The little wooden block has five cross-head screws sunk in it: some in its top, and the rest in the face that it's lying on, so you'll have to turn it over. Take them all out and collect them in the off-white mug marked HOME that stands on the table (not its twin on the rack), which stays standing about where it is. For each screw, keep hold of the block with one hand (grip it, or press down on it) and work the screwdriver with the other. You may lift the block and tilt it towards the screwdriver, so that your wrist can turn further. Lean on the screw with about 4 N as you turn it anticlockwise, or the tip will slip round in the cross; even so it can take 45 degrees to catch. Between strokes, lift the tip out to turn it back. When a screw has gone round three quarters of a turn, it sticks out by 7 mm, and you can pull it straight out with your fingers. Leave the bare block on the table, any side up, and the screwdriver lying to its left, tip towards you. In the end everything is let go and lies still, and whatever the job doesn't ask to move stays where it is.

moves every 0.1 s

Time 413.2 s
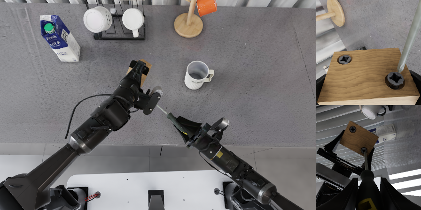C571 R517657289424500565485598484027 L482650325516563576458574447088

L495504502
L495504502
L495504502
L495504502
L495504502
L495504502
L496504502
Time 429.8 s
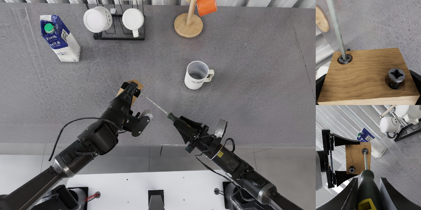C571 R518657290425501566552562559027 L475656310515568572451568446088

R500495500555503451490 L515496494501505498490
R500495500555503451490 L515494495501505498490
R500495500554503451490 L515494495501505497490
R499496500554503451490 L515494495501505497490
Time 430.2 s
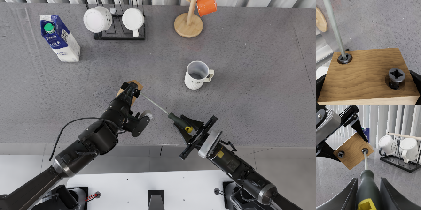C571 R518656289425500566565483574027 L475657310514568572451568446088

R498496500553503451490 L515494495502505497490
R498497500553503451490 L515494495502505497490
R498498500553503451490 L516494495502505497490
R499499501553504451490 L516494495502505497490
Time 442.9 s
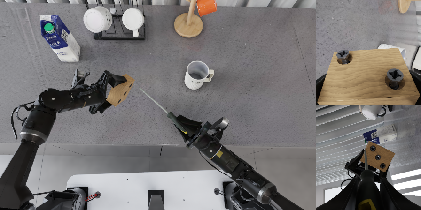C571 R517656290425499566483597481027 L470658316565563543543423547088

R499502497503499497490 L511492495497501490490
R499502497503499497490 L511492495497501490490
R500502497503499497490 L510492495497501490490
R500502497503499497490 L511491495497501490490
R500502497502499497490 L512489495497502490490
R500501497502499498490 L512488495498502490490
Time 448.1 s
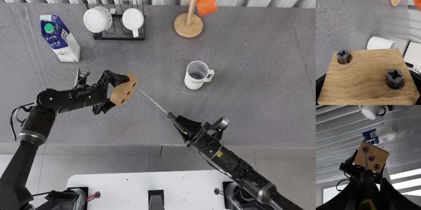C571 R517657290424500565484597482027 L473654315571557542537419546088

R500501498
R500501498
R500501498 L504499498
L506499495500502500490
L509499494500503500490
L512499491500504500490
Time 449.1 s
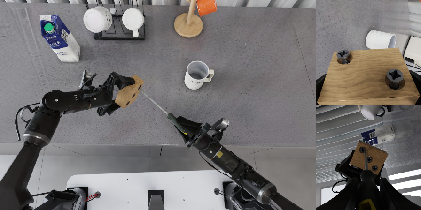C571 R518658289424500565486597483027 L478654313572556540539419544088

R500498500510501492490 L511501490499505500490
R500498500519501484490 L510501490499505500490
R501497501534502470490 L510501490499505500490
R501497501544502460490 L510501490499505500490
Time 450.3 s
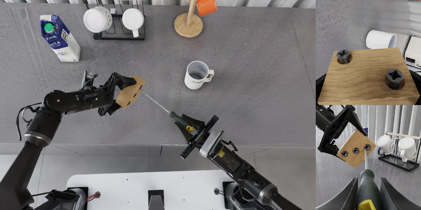C571 R519656290426500567566484573027 L478654312572557540540419543088

R497497500554503450490 L506500492498504499490
R496497499553503451490 L506500492499503499490
R496498499552502451490 L506500492498503499490
R496499499552502451490 L505500493499503499490
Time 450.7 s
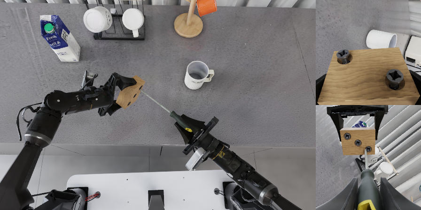C571 R518655289426499567537416539027 L478654312572557540540419543088

R496499500543502459490 L505499493499503499490
R496499500535502467490 L505499494499503499490
R497499501520501481490 L496499499499500499490
R497499501509500491490 L487499505499497499490
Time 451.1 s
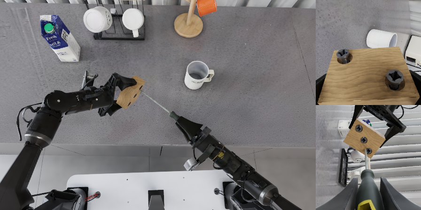C571 R518655289425499567503400502027 L478654312573557539540419544088

R498499502 L479499510499494499490
R498499502 L473499515500491499490
R500499503492501506490 L475499516501491500490
R500499504487501511490 L480499516502491501490
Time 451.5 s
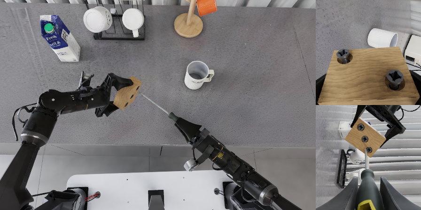C571 R517655288424499566502400501027 L476654312573557538538420546088

R501499505473500524490 L485499513502493501490
R502499506462500534490 L486499513502493501490
R502499506451499543490 L486499513502493501490
R503500506446499548490 L487499513502493501490
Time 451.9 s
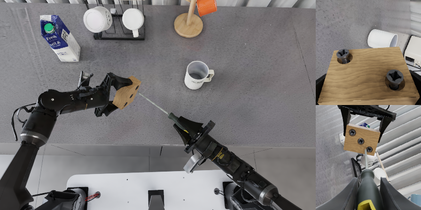C571 R517655288424499565533414538027 L475654312573557538538420546088

R503500507443499550490 L487499513502493501490
R503501507443499550490 L487499512502493501490
R503502507443499550490 L488499512502493501490
R502503506443499550490 L488499512502494501490
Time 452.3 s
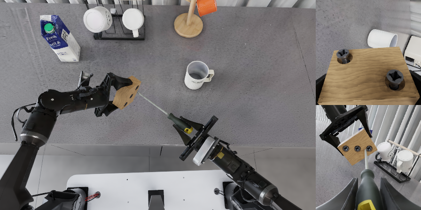C571 R517655288424499565563476574027 L475654312573556538538420546088

R502504506442499550490 L489499512501494501490
R502504506442498550490 L489499512501494501490
R501505505442498550490 L489499512502493501490
R501505504443498550490 L489499512502494501490
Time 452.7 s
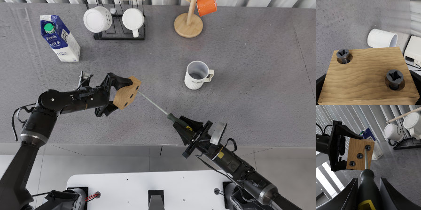C571 R518656289424500565554555564027 L476654312573556538538420546088

R500504503444498549490 L489499512502494501490
R500504502444498549490 L488500512502494501490
R499504502446498547490 L488499513502494501490
R499504502449499544490 L488499513502494501490
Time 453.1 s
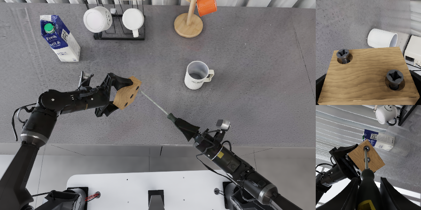C571 R518656289424499564513598517027 L476654312573556538538420546088

R499503502460499534490 L489499513502494501490
R500503502470500525490 L489499513502494501490
R501503502483500514490 L489499513502494501490
R501503502490501507490 L489499513502494501490
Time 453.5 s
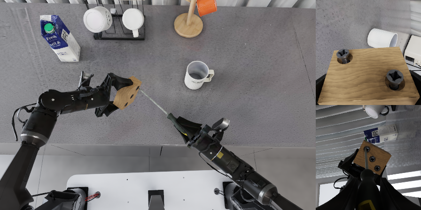C571 R517656289424498565487598488027 L476654312573556538538420546088

R501503502495501503490 L488499513502494501490
R500503502497501501490 L489500511502494501490
R501503502497501501490 L491500509501495501490
R501503502497501501490 L492500509501495501490
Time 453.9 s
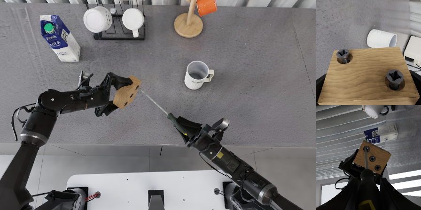C571 R517656289424498565486598486027 L476654312573556538538420546088

R501504502 L492501509501495501490
R501503502 L492500509501496501490
R501503502 L492500509501496501490
R501504502 L492501508501496501490
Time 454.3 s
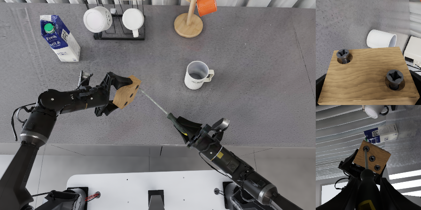C571 R517656289424498565486598486027 L476654312573556538538420546088

R501504502 L492501508501496501490
R501503502 L492501508501496501490
R501503502 L492501508501496501490
R501503502 L492502508501496501490
R501503502 L492502508501496501490
R501504502 L494501507501496501490
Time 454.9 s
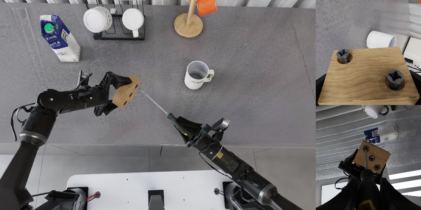C571 R517656289424498565486598486027 L475654313573556539537419546088

R501504502 L495501506501497501490
R500503502 L495502506501497501490
R500503502 L495502505501497501490
R500503502 L495501505501497501490
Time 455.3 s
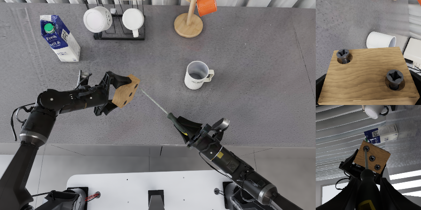C571 R517656289424498565485598486027 L475654313573556540537419546088

R500503502 L495501505
R500503502 L495502505
R500503502 L494502505
R500503501 L495501505
R501502501 L495502505
R501502501 L495502505
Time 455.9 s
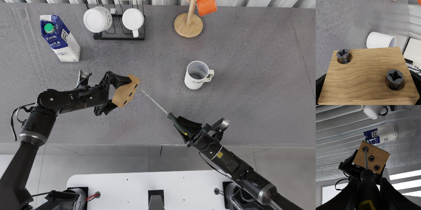C571 R517656289424499565485598485027 L475654313573556540537419546088

R500502501 L495501505
R500502500 L495502505
L495502505
R500502501 L495502505
R500502501 L495501505
R500502501 L495502505
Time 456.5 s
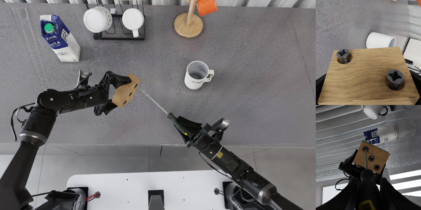C571 R517656289424499565485598485027 L475654313572556540537419546088

R500502501 L496501504
R500502501 L496501504
R501502501 L496501503
R500502501 L496501503
R500502501 L496502503
L496501503
L496501503
L496501503
L497502505499502500490
L498502506499506499490
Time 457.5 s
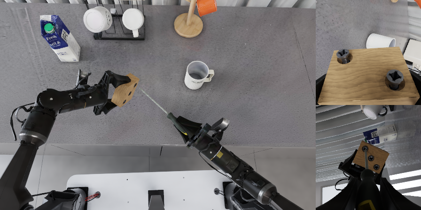C571 R517657289424499565485598485027 L474654314572556540537419546088

L500502505498510499490
L502502502498512498490
L503500500498510498490
L503499500499508497490
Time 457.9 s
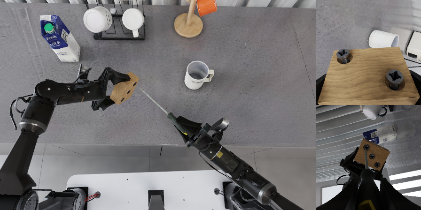C571 R517657289424499565485598484027 L473655316575557533542420543088

L503498499499505497490
L503497498499503497490
L503497497499502498490
L503497497499502498490
L503497497499502498490
L503497497499502498490
L503498497499502498490
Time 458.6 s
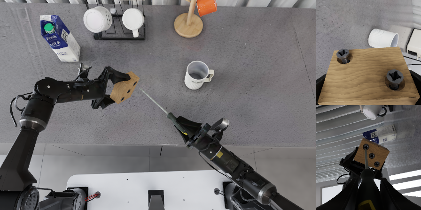C571 R517657289424499565485598484027 L473655316576557532542420542088

L503498496498502498490
L502498497
L502498498
L502499498
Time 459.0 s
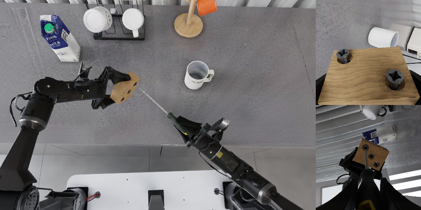C571 R517657289424499565485598484027 L473655316577556531542420542088

L501499498
L501499498
L501499498
L502499498
L502499498
L502499498
L501499498
L501499498
L501499498
hold
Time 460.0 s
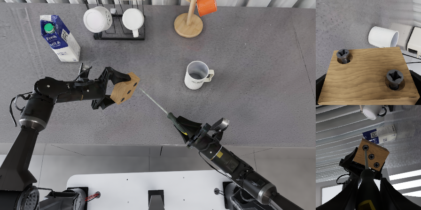C571 R517657289424499565485598484027 L474655316577556530542420542088

hold
L503499498
L505499496499502498490
L506500495
L506500495
L505501496
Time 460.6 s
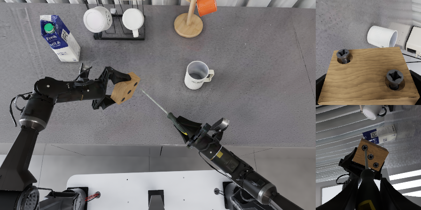C571 R517657289424499565485598484027 L474654316578556530541419542088

L504501496
L504501496
L503501496
L503501496
L503501497
L503501497
L503501496
L503501496
L503501496
L503501497
L503501497
L503501497
L504502496
L505502495499502500490
L504502496
L503501497
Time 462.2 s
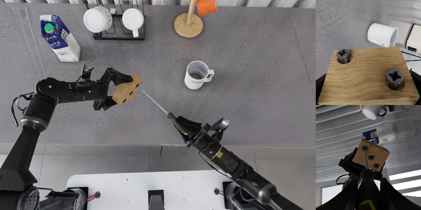C571 R517657289424499565485598484027 L475655315578556528542420543088

L502501497
L502501498
L501501498
L501501498
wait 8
L501499499501501500490
L503498497
